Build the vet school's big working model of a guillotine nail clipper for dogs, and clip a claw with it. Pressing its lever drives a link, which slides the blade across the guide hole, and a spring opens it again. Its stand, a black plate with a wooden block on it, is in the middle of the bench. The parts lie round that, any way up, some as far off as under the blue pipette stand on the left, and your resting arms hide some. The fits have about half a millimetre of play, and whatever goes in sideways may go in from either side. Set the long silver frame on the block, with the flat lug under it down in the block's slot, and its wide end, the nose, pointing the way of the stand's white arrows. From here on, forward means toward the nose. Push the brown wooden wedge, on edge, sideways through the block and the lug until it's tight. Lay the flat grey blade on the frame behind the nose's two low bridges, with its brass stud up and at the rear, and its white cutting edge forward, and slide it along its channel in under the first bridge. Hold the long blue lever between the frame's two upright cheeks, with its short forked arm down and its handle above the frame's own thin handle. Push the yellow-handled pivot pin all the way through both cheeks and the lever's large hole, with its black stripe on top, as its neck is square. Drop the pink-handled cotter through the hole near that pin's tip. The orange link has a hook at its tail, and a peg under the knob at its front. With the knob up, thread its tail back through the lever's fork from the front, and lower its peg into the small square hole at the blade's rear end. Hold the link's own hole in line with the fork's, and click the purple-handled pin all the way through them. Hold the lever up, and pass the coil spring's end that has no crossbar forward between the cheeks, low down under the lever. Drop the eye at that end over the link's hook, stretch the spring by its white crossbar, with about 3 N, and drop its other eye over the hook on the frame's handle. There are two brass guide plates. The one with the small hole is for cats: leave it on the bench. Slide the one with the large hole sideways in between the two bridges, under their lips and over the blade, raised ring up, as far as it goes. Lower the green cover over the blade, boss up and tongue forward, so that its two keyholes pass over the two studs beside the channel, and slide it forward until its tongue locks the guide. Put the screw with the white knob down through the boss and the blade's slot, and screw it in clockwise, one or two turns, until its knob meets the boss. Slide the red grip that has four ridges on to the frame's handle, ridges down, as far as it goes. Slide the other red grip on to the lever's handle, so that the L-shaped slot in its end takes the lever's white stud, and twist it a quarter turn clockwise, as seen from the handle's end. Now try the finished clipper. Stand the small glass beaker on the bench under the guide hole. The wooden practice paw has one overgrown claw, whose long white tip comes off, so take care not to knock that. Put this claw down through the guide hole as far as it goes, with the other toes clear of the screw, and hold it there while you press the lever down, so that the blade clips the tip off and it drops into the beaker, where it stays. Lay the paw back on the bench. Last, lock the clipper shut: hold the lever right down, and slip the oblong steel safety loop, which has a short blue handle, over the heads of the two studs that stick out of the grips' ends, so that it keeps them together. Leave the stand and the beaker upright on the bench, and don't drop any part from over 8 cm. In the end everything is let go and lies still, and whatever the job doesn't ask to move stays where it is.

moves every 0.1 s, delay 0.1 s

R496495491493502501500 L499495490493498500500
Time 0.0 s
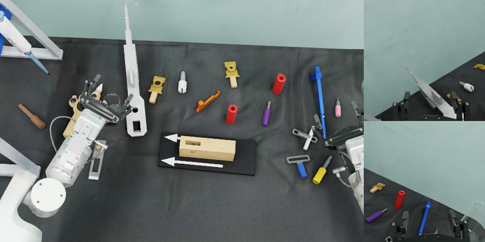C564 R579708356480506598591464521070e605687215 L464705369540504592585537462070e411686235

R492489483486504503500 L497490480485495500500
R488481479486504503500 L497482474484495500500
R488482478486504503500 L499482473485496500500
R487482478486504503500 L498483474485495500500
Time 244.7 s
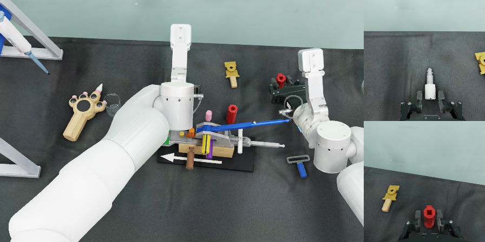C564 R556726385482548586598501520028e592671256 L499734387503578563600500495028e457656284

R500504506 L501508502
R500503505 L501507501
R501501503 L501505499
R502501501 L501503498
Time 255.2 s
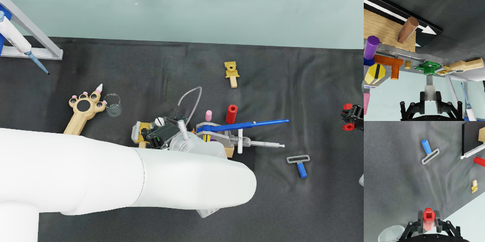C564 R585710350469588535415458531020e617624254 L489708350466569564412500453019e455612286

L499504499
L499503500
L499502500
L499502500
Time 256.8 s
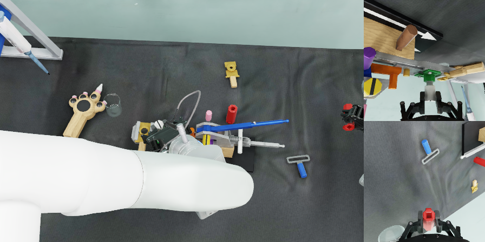C564 R585710350469588535415458531020e617624254 L488712350466569564412500453019e455615287

L500502500
hold
Le496503501
Le496503501
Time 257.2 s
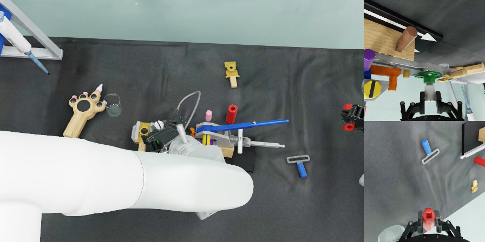C564 R585710350469588535415458531020e617624254 L488712350466569564412500453019e455616287

hold
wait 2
L500501499
hold
L500502499
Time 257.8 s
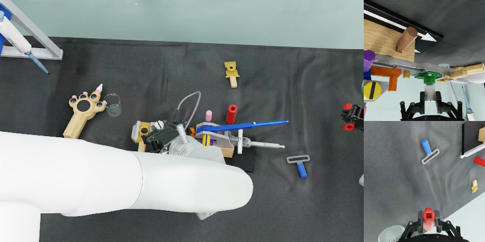C564 R585710350469588535415458531020e617624254 L488712350466569564411500453019e454617287

L500502499
L500502500
L500502500
L500500500
hold
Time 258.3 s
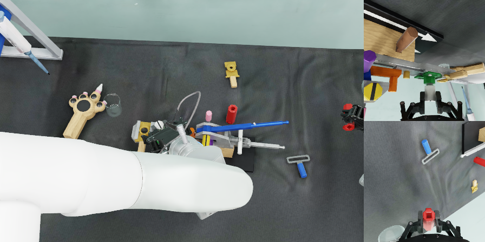C564 R585710350469588535415458531020e617624254 L488712350466569564412500453019e453617287

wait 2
L500500500500508500500
L500500500500516500500
L499500499500519500500
L499500499500519500500
L499500499500518500500e467500495
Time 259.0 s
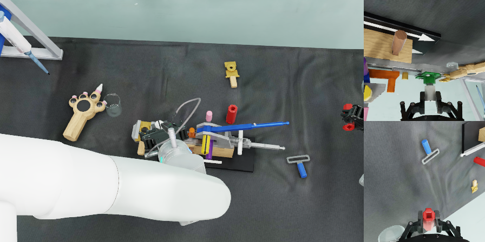C564 R585710350469588535415458531020e617624254 L488712350481569570404500474019e446614286

L499500499500518500500e464504494
L499501499499518499500
L499500500500518500500
L499500499500518500500e467504490
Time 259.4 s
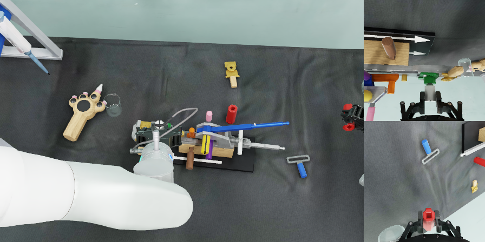C564 R585710350469588535415458531020e617624254 L488712350500569573400499501019e433614283

L499500499500519500500e464509488
L498500500499517499500
L499500500500518499500
L499500500500518500500e473507487
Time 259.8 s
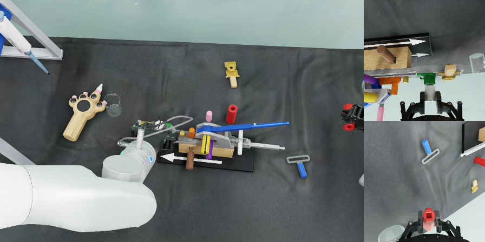C564 R585710350469588535415458531020e617624254 L488713350520569570404498529018e422615279

L499500500500518500500e473512486
L499500501500517499500
L499500501500518499500
L499500500500518500500e484509490
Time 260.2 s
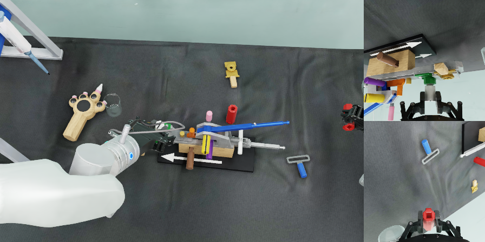C564 R585710350469588535415458531020e617624254 L488713350538569562416498554019e413617274

L498500500499518500500e484513491
L498500501499517499500
L499500502500517500500
L499501502500518500500e497511500
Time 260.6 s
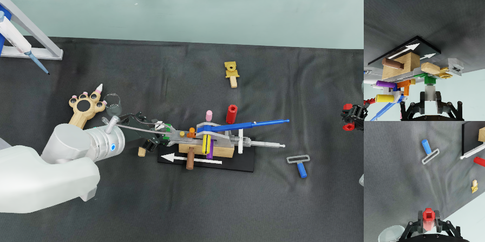C564 R585710350469588535415458531020e617624254 L488712349554569548434498575019e409620272

L499501501500519500500e498514501
L499500502500517500500
L500501502500518500500
L500501502500518500500
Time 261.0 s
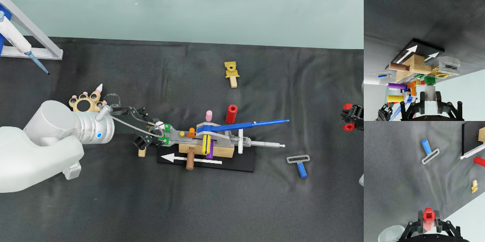C564 R585710350469588535415458531020e617624254 L488712349565569532458498591019e410623273

L500501502500518501500e512513510
L500501502500519501500e514515511
L500501502500518500500
L501501502501518500500
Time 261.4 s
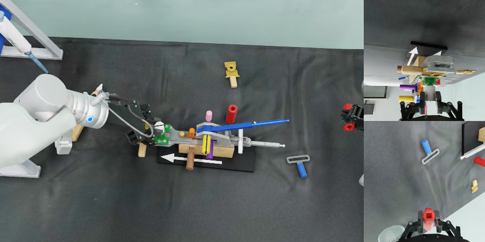C564 R585710350469588535415458531020e617624254 L487712349570570512484499599019e416628278

L501502502501518500500
L501502502500510500500
L501501502
hold
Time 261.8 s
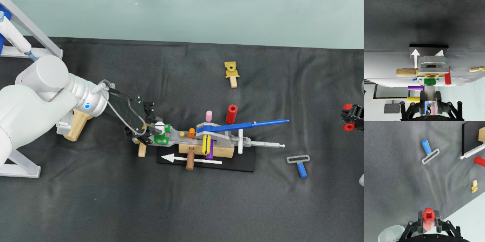C564 R585710350469588535415458531020e617624254 L487713350572570499503498600018e424632282

hold
hold
L500500500500501500514
L500500500500501500512
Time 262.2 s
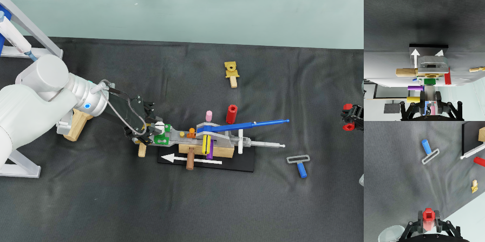C564 R585710350469588535415458531020e617624254 L487713350572570499503498600020e424632282

L501500500500500500507
hold
hold
hold
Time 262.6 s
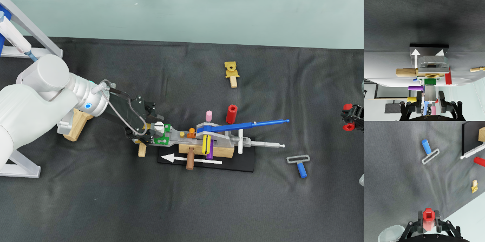C564 R585710350469588535415458531020e617624254 L488713350572570498504499600030e423632282

L499500501500492502500
L499500501500485505500
R500502497501492499490 L499499496499484505500
R500504494503484498490 L501499496499484504500
R500505494503483497490 L501500496498484504500
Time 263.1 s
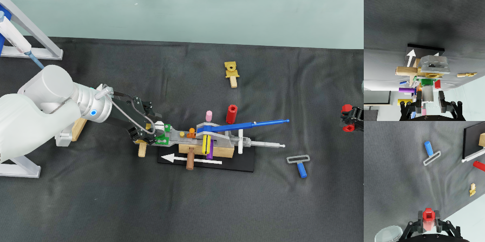C564 R585710349467588533412458523020e617624254 L487713351566574514482498598030e418627279

R499505493503483497490 L501500496497484505500
R498505494503483498490 L501499497497484505500
R498506494503483498490 L503498497498484504500
R498506495503482498490 L503498498498484503500e493501495
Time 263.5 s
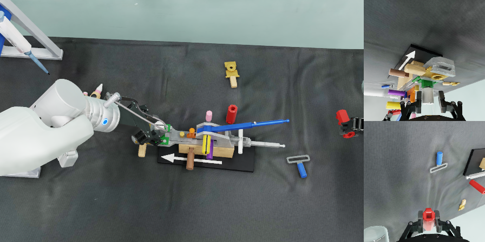C564 R584712346462588528408461496020e616625255 L487714351555579527457499590030e413623276

R497505495504482498490 L502499497497484503500e495503497
R496505497505483498490 L503500497497483503500
R495505496504483498490 L503501497496484503500
R495504497505482498490 L503501497496484503500
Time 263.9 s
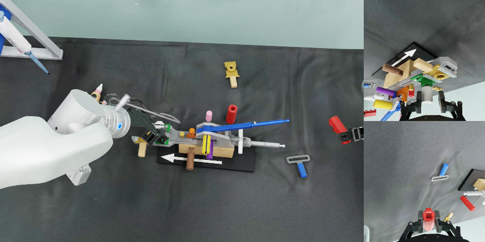C564 R583715344457588522411465470020e615626256 L487713351542583536435500576030e412623275

R495504498505482498490 L503501498497484503500
R495505498505483498490 L504501497496484503500
R494505499506483498490 L503502498496484503500
R493505498506483498490 L504501499496484503500
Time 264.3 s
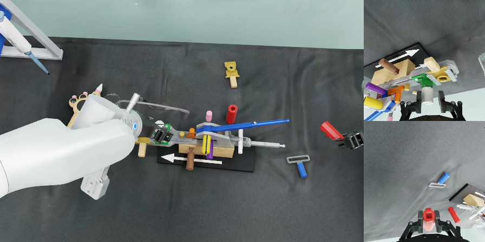C564 R581716343454587518422470445020e612625259 L487714351528587541417500556030e415624277

R493506498506482498490 L503501498495484502500
R492506498506482499490 L503500500496484502500
R492507499507483499490e497510503 L502501501496484502500
R491507499507483498490e498510502 L503501500496484501500
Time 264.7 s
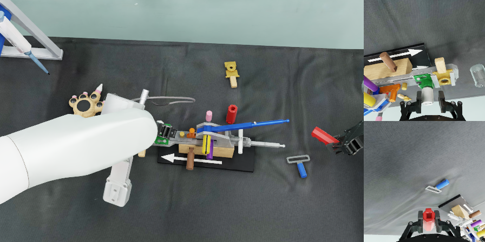C564 R578719342452587514439479424020e609626261 L487714350515591540406500533030e420624280

R488506499507484500490 L502501500496483501500
R489506500507483499490 L502501500495483501500
R489507499507483499490 L502501501495483501500
R489507499507484499490 L502500501496484500500e513508506
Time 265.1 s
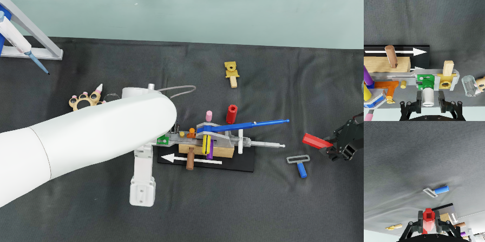C564 R574721341451586511460489409020e608629262 L487714350503593536400500508030e426625283

R491507499505486499490 L502501501497487500500e511507505
R493504499504490499490 L502502500497490500500
R494504500504491499490 L501501500497491500500
R493504499504489499490 L501501500497490499500
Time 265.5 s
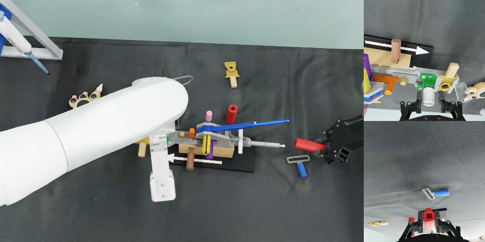C564 R571723341450586509477497403020e606631264 L488714351497595531401500489030e430627284

R492505499504489499490 L500501500498490499500
R494504500503493499490 L501501500498493500500e510493503
R497502500501497500490 L501501500497489500500e514491504
L499499503497484500500
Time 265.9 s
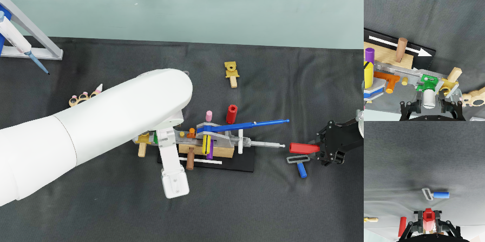C564 R569725341451587507489502401020e604632265 L488715350494596526403501475030e434627286

L499500502496483499500
L500501501496483498500
L500501500496483498500e514496503
L500501500496483498500e515493503
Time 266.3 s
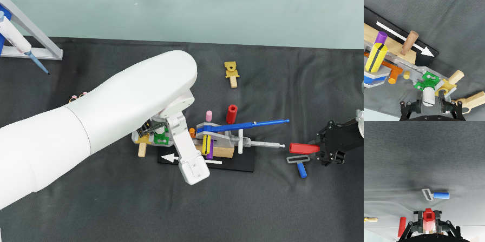C564 R569725341450587506490502401020e604632265 L488715350491598518413501451030e439627287

L498499503497483498500
Re503503498 L498500502497483498500
Re503503498 L499501501498490499500
Le504497500
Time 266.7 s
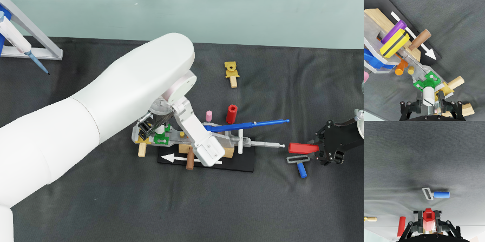C564 R568725341450587506490502400020e604632265 L487714351491599511427501432030e443626287

Le502496500
hold
hold
hold
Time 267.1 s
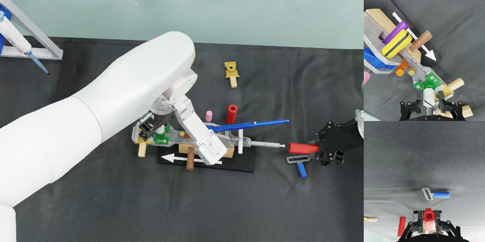C564 R569725341450586507490502401020e604633265 L487715351491599510428500431030e444625288

hold
hold
L501499500500500500495
L503498500499500500495
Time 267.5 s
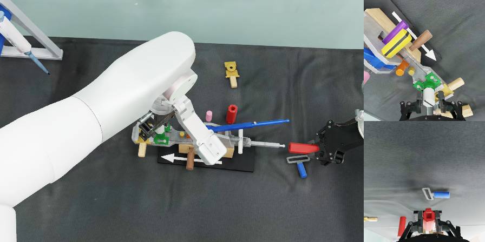C564 R569725341450586507490502401020e604633265 L487715351491599510428500431029e444625288

L502498499499500500494
L501499499500500500494e504495500
L500500499500500500494e503495500
L499500501500500501494
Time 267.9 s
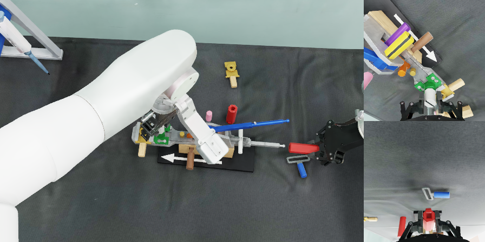C564 R569725341450587506490502401020e604633265 L488714351491599509428500431021e445624288

L500500500500500500494
L500500499500500500495
L500500499500500500495
L500500500500500500507
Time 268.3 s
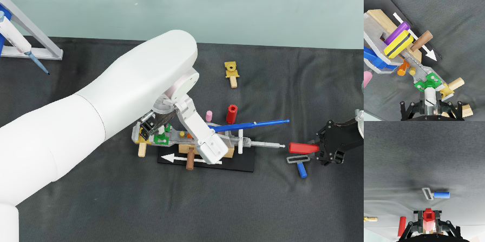C564 R569725341450587506490502401020e604633265 L488714351491599510428500431019e445624288

hold
L500500500500509500500
L500500500500517500500
L500500500500519500500
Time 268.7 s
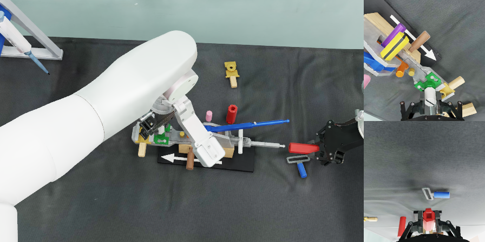C564 R569725341450587506490502401020e604633265 L488714351492599511419500441019e445623287

L500500500500519501500e501489499
L500500500500519501500e502488499
L500500500500519501500
L500500500500519500500
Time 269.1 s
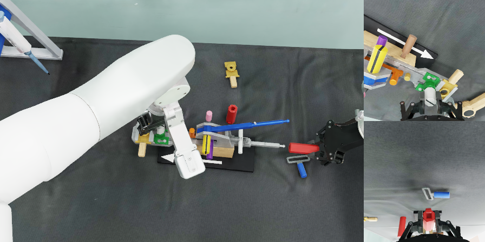C564 R569725341450587506490502401020e604633265 L488714351494599512407499463019e444620287

L500500500500519500500
L500500500500519500500
L500500500500519500500
L500500500500519500500
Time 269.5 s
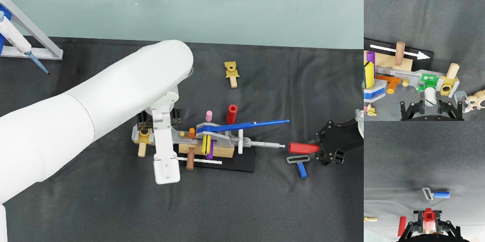C564 R569725341450587506490502401020e604633265 L488714351497599513400499491019e443619287

L500500500500519500500
L500500500500519500500
L500500499500519500500
L500500499500519500500
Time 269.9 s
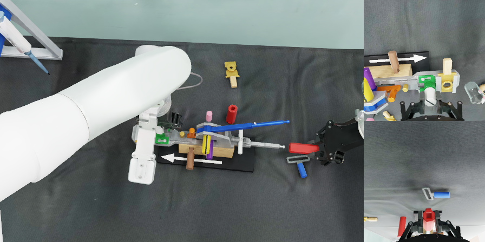C564 R569725341450587506490502401020e604633265 L489714351501599514402498521019e441619286

L500500500500518500500
L500501499499518500500
L500501499499518500500
L500501500500518500500
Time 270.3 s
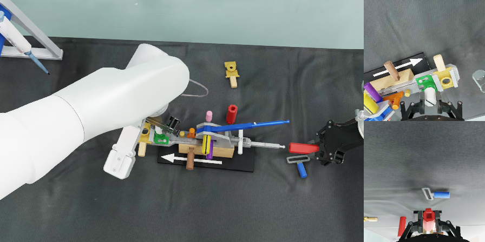C564 R569725341450587506490502401020e604633265 L489714350504599513412497548019e440620286

L500501500500519500500e503494500
L500501499499519500500e507488500
L500500499500519501500
L500500499500519501500
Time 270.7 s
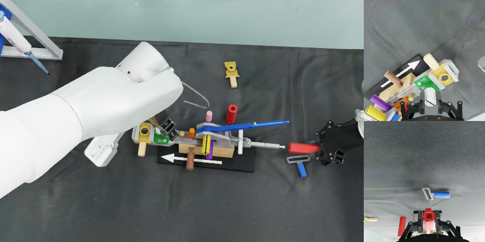C564 R569725341450587506490502401020e604633265 L489715350508599511430498571019e440618286

L500500499500519501500
L500500500500519500500
L500500500500519500500
L500500500500519501500
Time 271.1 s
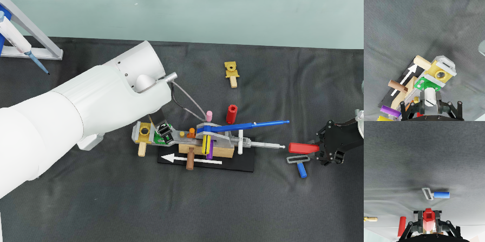C564 R569725341450587506490502401020e604633265 L489715350511599508456497590019e443616286

L500500500500519501500
L500500500500519501500e497507501
L499500500500519501500e494510501
L501502500499518499500
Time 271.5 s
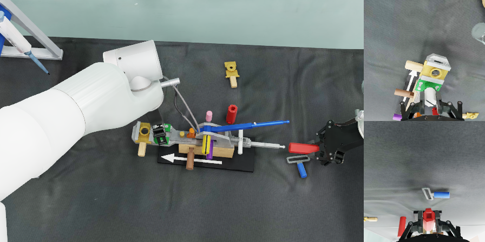C564 R569725341450587506490502401020e604633265 L488714350510599506481496598019e444616286

L501501500500518499500
L501501499500519500500
L500501499500520500500
L500501500500519501500e501508502
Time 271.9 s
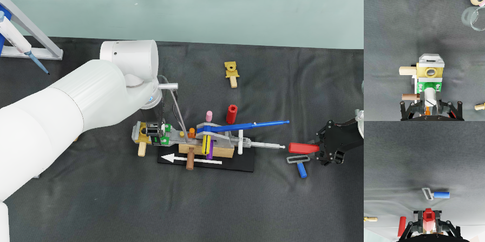C564 R569725341450587506490502401020e604633265 L488715350512599502510497599019e444617287

L500501500500519501500e501509502
L501501500499518499500
L501501500499519500500
L501501499500519500500
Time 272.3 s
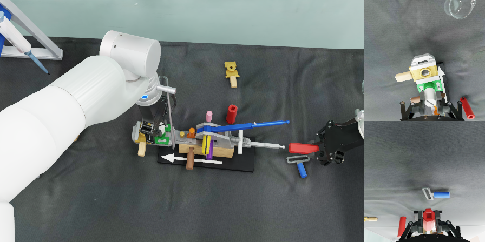C564 R569725341450587506490502401020e604633265 L488715350512599498538497592019e445620287

L501501499500519500500
L500501499500519500500
L501501500500519501500
L501501500500519501500e513501501
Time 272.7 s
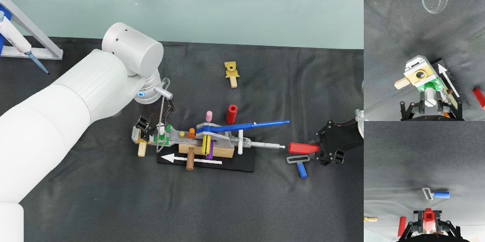C564 R569725341450587506490502401020e604633265 L488715350511599495563497578019e448621288

L501501500500519500500e513501501
L500501500500520501500
L500501500500519501500
L500501500500519500500
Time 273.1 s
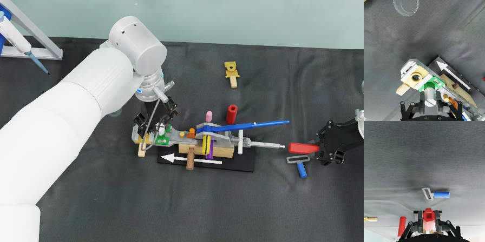C564 R569725341450587506490502401020e604633265 L488715350508599492583498556019e452623288

L500501500500519500500
L501501500500511500500
hold
hold
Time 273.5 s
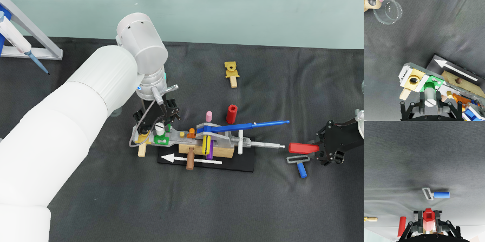C564 R569725341450587506490502401020e604633265 L488715350506599491592498538019e455625288

hold
R498500500499500499490
R496500501
R495499502
R496499502
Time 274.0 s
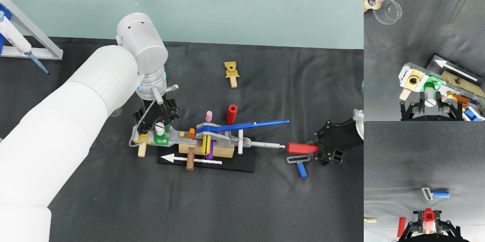C564 R568725341451587506490501401020e604633265 L488715350506599491592498538019e455625288

R497499501
R498499501
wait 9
R499500500499499500490
R498500501
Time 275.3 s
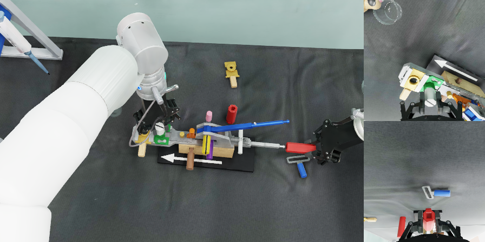C564 R567725341451587505490500400020e603633266 L488715350506599491592498538019e455625288

R498501502
R498500501
R497500500
R496500500
